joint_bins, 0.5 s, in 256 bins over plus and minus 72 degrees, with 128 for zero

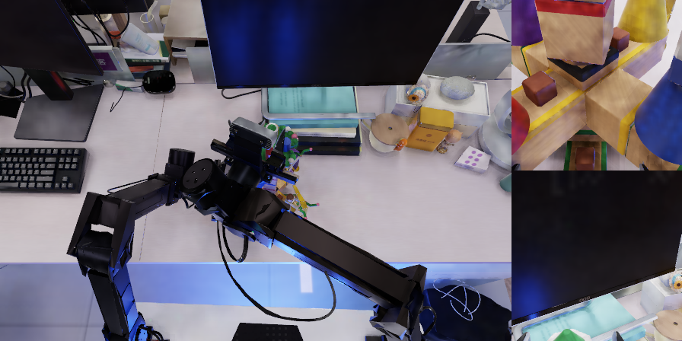R joints 61 114 115 -34 86 31, 363 0 377, 90 -43 -5, -43 -90 2, 39. L joints -11 115 61 -2 65 56, 361 70 64, 3 -94 -35, -100 -4 1, 58. Camera 13 3 945, 43 4 -90, 4 -100 -3

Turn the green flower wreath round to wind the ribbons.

128 128 128 128 128 128 24 128 128 128 128 128 128 171
